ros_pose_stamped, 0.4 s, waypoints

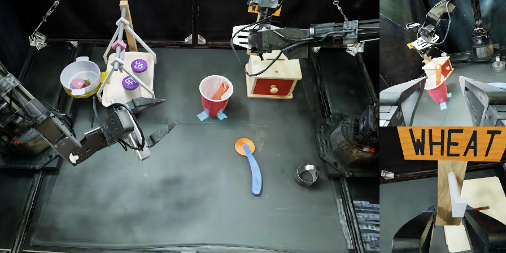R 257 -186 203, 77 -14 -63, -15 -99 3, 28. L -33 61 228, 52 -85 -3, -81 -48 -33, 54. Camera -427 -3 812, 52 1 -85, 3 -100 0
right_pose: {position: {x: 0.2568, y: -0.1860, z: 0.2027}, orientation: {x: 0.900, y: -0.061, z: 0.430, w: 0.047}}
right_gripper: {position: 0.0277}
left_pose: {position: {x: -0.0333, y: 0.0615, z: 0.2283}, orientation: {x: 0.556, y: -0.453, z: 0.656, w: 0.234}}
left_gripper: {position: 0.0539}

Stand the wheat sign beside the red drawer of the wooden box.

right_pose: {position: {x: 0.2552, y: -0.2285, z: 0.1919}, orientation: {x: 0.839, y: -0.030, z: 0.540, w: 0.061}}
right_gripper: {position: 0.0000}
left_pose: {position: {x: -0.0332, y: 0.0614, z: 0.2282}, orientation: {x: 0.557, y: -0.453, z: 0.656, w: 0.234}}
left_gripper: {position: 0.0541}
